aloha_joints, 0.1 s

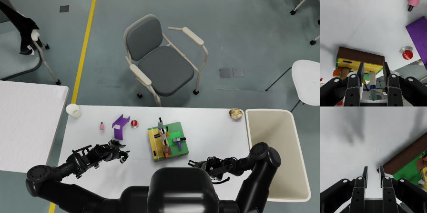R joints 70 -28 -35 107 -22 -28 -18, 248 -144 88, 25 29 -93, 26 90 35, 24. L joints -50 61 -8 -110 116 -28 -2, 301 239 149, 35 -38 -86, 77 63 3, 37. Camera 28 29 1372, 41 3 -91, 6 -100 0
[-0.866, 1.070, -0.135, -1.919, 2.017, -0.482, -0.034, 0.42, 1.215, -0.494, -0.611, 1.862, -0.386, -0.484, -0.318, 0.28]

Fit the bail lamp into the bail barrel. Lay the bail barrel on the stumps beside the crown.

[-0.931, 1.033, -0.114, -1.806, 2.068, -0.558, -0.147, 0.43, 1.188, -0.612, -0.605, 1.861, -0.350, -0.415, -0.241, 0.27]
